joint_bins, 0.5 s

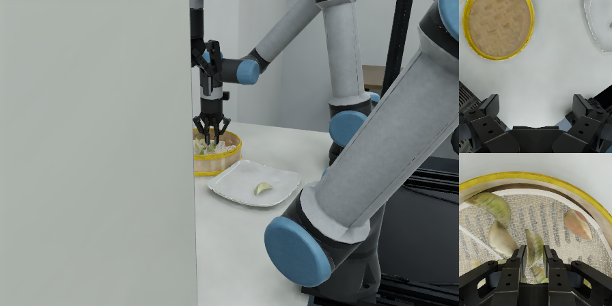R joints -186 -77 124 -138 -90 78, 471 -213 62, 0 0 -100, -99 -10 0, 21. L joints -204 -116 109 -82 -89 17, 327 304 365, -1 2 -100, -65 -76 -1, 85. Camera 25 957 557, 29 -87 -40, -95 -31 1

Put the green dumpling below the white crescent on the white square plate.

128 128 128 128 128 128 62 128 128 128 128 128 128 255
